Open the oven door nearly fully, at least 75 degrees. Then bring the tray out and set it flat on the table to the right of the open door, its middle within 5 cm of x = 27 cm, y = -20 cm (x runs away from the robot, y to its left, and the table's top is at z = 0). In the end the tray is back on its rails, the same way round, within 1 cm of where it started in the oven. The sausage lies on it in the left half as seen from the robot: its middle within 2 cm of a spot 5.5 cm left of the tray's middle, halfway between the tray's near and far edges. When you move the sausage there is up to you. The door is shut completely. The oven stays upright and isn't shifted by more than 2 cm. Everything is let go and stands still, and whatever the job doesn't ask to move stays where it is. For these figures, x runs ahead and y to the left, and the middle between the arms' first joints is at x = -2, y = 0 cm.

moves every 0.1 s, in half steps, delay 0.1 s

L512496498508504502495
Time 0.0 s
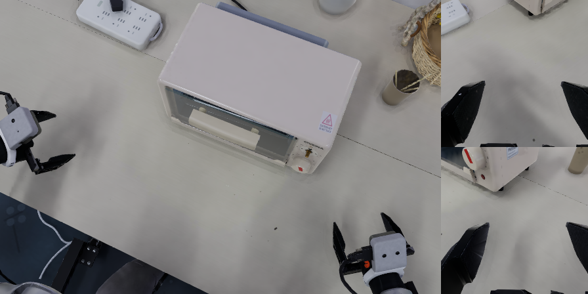C571 R559688281486537592598494518082e537675205 L428684322566562543550508414082e399661256

L526490497517508502495
L545484494530516504500
L556478495538518507500
L562476492543522509493
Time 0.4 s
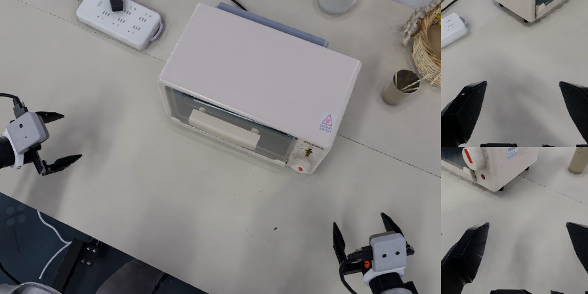C571 R559688281486537592598494518082e537675205 L433683321568558546545517412078e399663255

L564476493543522509494
L563476491543522509500
L566476492543522509500
L568474491545524508493
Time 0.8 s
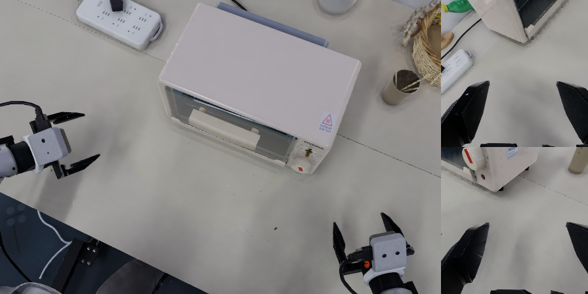C571 R559688281486537592598494518082e537675205 L443679320571549551533541415072e401666253

L568476491545524508493
L567478489542522507500
L569478488542522507500
L569478488542522507494
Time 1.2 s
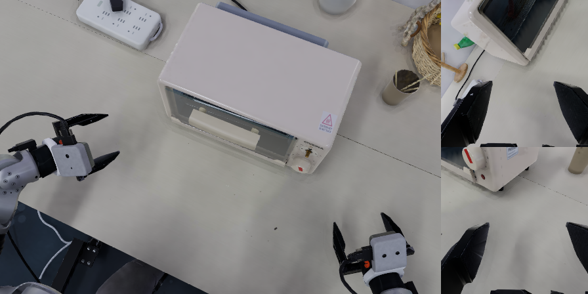C571 R559688281486537592598494518082e537675205 L454675319576539553520562425066e402669254

L569478488542524507494
L568478486542524507500
L568480486542522507500
L567480485542522507491
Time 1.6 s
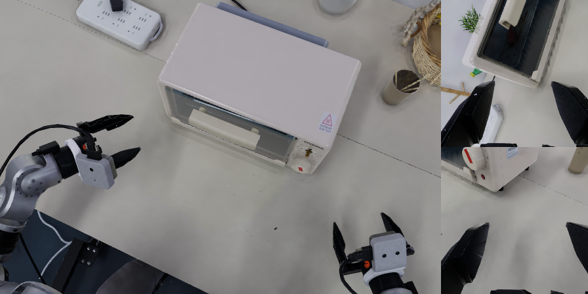C571 R559688281486537592598494518082e537675205 L465671317581529551508580441060e405671257

L565480486540522506491
L546486489528516505495
L540490490522514504500
L535492493521512505500
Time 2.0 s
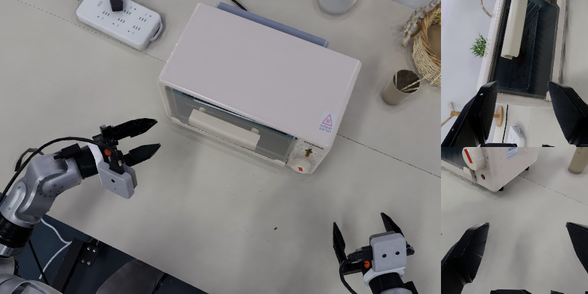C571 R559688281486537592598494518082e537675205 L474668316585522548500591458052e407672261

L536488492522512502500
L530492493518510504500
L521494493513508502500
L520494494510506501500
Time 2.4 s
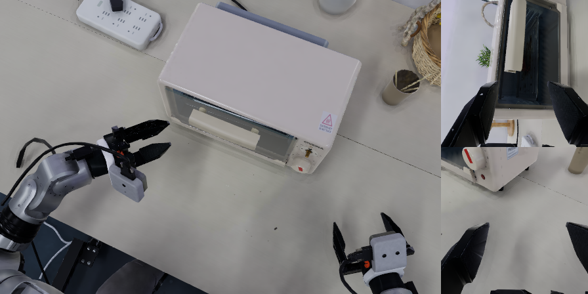C571 R559688281486537592598494518082e537675205 L479666315587519545496595469052e409672263

L518492495512506501500
L522490495512508501500
L522492495512508501500
L519494497510506501500
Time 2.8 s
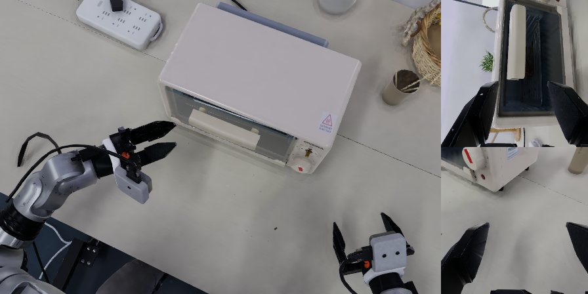C571 R559688281486537592598494518082e537675205 L482665314588517543494596474052e410672264

L512496496507504501500
L509496495
L507494496
L505496497
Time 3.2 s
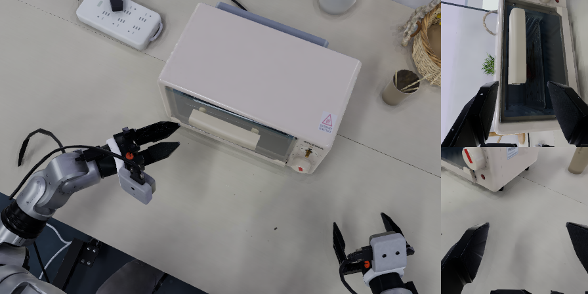C571 R559688281486537592598494518082e537675205 L483665314589517543492597477052e410672265

L505494497
L505494497
L505494497
L505494497
L505494497
L505496497
L504496498
hold
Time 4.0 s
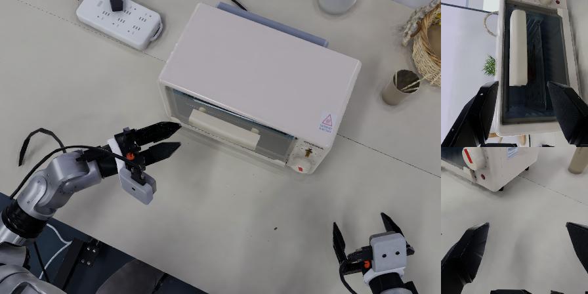C571 R559688281486537592598494518082e537675205 L483665314589516542493597478052e411672266

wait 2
L517500507500500500495
L532502512499500498495
L543508520499500498493
L544516522496498502495
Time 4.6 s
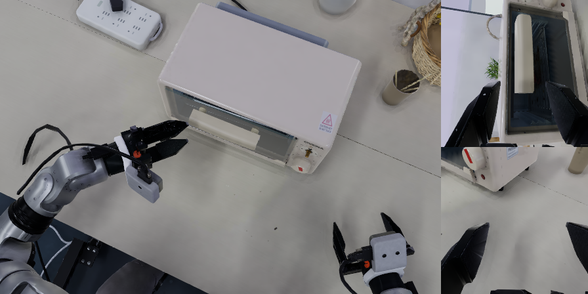C571 R559688281486537592598494518082e537675205 L487664315590515541493598480047e413673268

L546516523496498502492
L548516522496498502493
L536516517
L525514514
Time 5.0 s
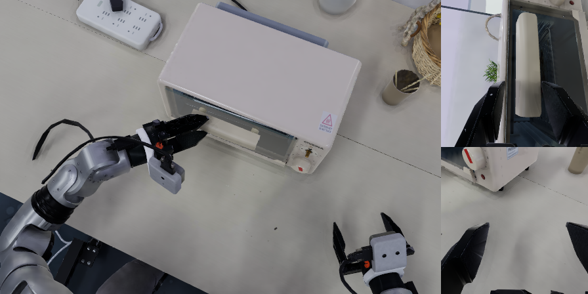C571 R559688281486537592598494518082e537675205 L495665318590515541494598479039e419674273

L513508507498498501495
L506504503500498500495
L503500501500498500492
L502498499502500499492
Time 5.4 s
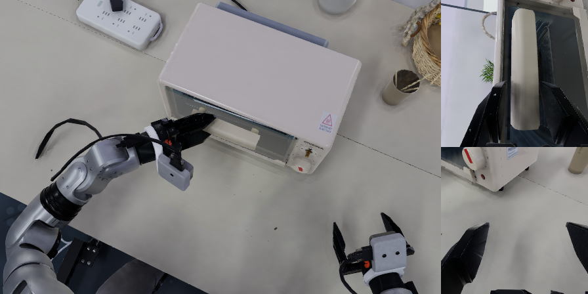C571 R559688281486537592598494518082e537675205 L497666320589516542493597478033e422674274

L502498499500500500492
L502498499499500498492
L503498501501500497492
L502496499501500497495
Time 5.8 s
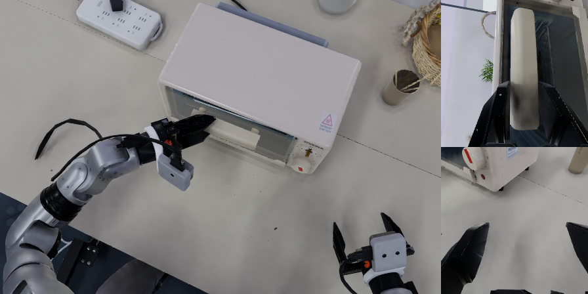C571 R559688281486537592598494518082e537675205 L497667320589517542492597478027e422674274

L502498499501500497495
L496500488504500498506
L490504478
L485510463507500496500
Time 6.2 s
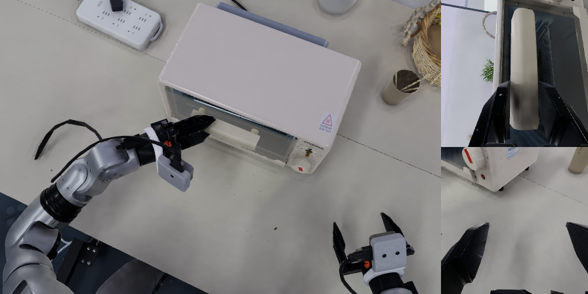C571 R559688281486537592598494518082e537675205 L497667319589515543493598479027e421675273

L480516454509500495500
L477524449512500496500
L476530447512500496500
L478536451510500497506
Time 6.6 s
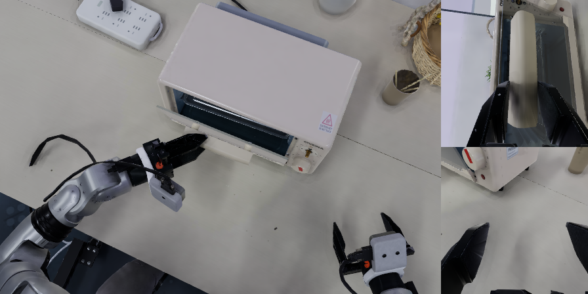C571 R559688281486537592598494518082e537675205 L494669311589509544497599485028e416677266

L481542456510500497500
L485542463509500500500
L488544465509500500500
L491544471504500500500
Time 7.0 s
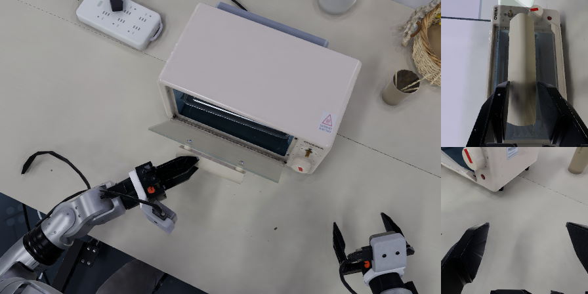C571 R559688281486537592598494518082e537675205 L490674304590503544500600492028e413679257

L493542474503502501500
L493528474497502504514
L491516471492502506514
R493496499502494492500 L493500470484500509527
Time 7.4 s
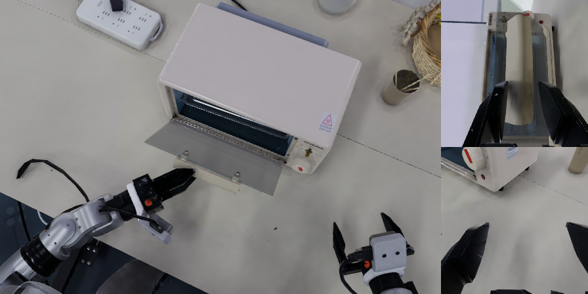C571 R559688281486537592598494518082e537675205 L489679300590502544500600494036e411679252

R485494501506490486500 L496486475479500507519
R474490503509482475495 L500486496472500511523
R466484505512478468495 L505488509468500513514
R459484504514474463492 L512496523465500512508
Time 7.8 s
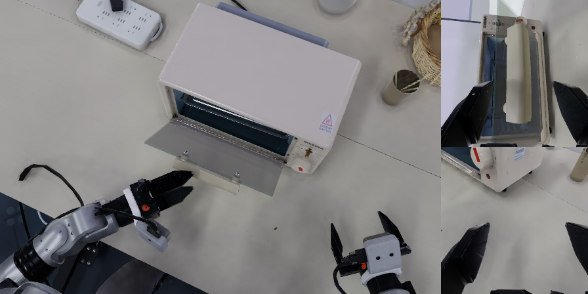C571 R557687281484535592596484523080e536675204 L488677298589513543494598483067e410678252

R459482504514474463492 L513508529464500513500
R457482505514472463492 L509524520466500514495
R459484504514472463492 L502538508468498513495
R458484502514474463492 L496544488480500509492
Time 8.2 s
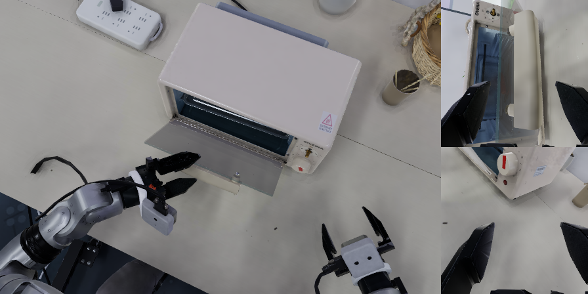C571 R551685282477532592586462534069e536675202 L490678303588526540487593466068e412678259

R460486501514474463492 L491542480490500503492
R458484502514474463492 L489548476495500503492
R461484503514474463492 L493552479498500501492
R461484503514474463492 L497550481500502500492
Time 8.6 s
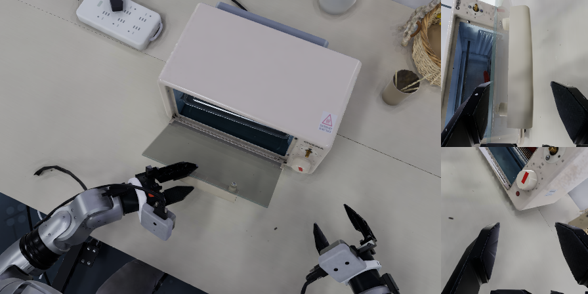C571 R545682282470530590570442543058e536675202 L488685300587531539485591461058e411678256

R461484503514474463492 L498552483498502501492
R461482503514474463492 L499546485485502506494
R461482503514474463492 L500538487472502511500
R461484503514474463492 L495530482468500513500
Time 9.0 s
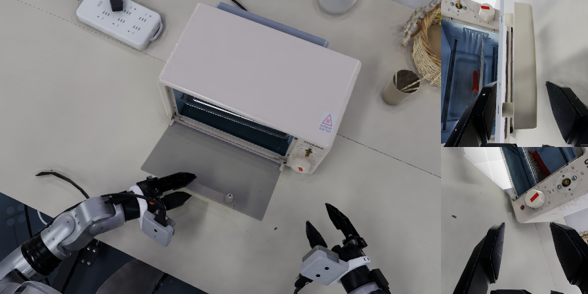C571 R539680282463531588548426546047e536675202 L488692299586534538483589458049e411678254

R459484504515474465492 L489522479470500512500
R469488501511480474492 L481510476483500507500
R479492500508488485492 L475502479492502502500
R488494499504492491494 L476496485
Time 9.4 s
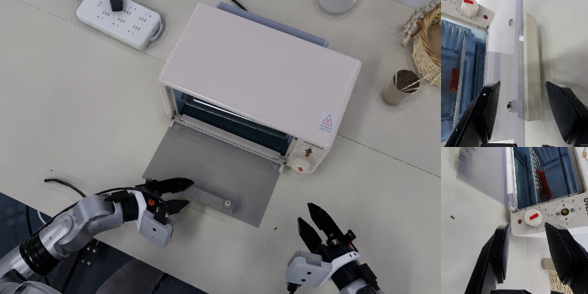C571 R533678283458532585527415546036e537674203 L485695296584544533478581446048e410678254

R490494503503494494500 L483492486
R492496502504496495500 L487492489
R494498501503496496500 L486496487
R494496501 L485496490
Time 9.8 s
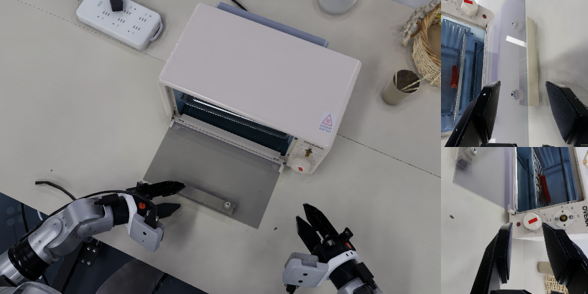C571 R532677283457533584522413545032e538673204 L482695295584544532478581446048e407675251

R494496501503496496500 L484496488
R496498500 L491496491
R496498500 L496498493
R496498502 L500500496
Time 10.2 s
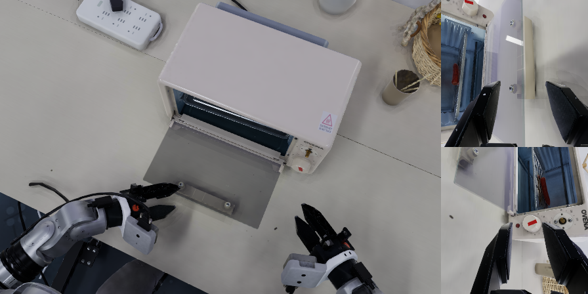C571 R532677283456533583519413545031e538673204 L480694294584544532478582447048e406674250

R496496502 L500500496
R496496502 L500502496
R498496501 L500502496
L500502496
L500502496
L500502496
L500502496
L500502496
L500502496
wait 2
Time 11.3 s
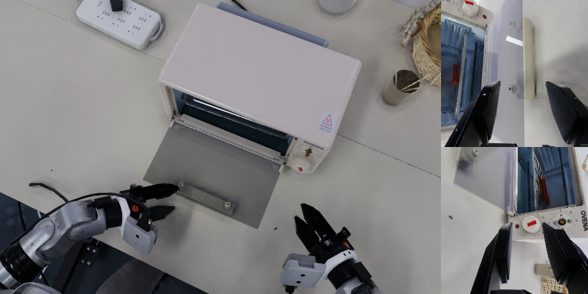C571 R531677283456533583519412544031e538673204 L480694294584544532478581446048e405674250

hold
hold
L474492498504498498500
L449484498507498496500
R485502510 L430470513512498496495
